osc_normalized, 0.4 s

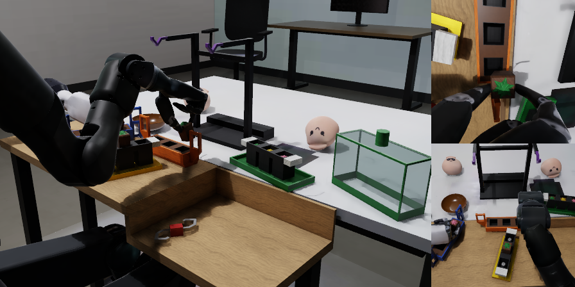R 514 -47 93, 19 -2 -98, 98 5 19, 27, tips -3 94 169, -4 139 184, -15 93 120, -33 96 122, -55 97 119. L 490 203 57, 89 -35 -29, -40 -91 -13, 26, tips -1 110 158, 0 160 167, 8 104 106, 27 105 107, 46 109 110. Camera -155 -801 418, 67 66 -34, 70 -72 -1

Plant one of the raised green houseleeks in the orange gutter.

[-0.026, 0.006, -0.053, 0.008, 0.011, -0.029, 0.63, 0.000, 0.000, 0.000, 0.000, 0.000, 0.000, 0.000, 0.000, 0.000, 0.000, 0.000, 0.000, 0.000, 0.000, 0.000, 0.000, 0.000, 0.000, 0.000, 0.000, 0.000, 0.66, 0.000, 0.000, 0.000, 0.000, 0.000, 0.000, 0.000, 0.000, 0.000, 0.000, 0.000, 0.000, 0.000, 0.000, 0.000]
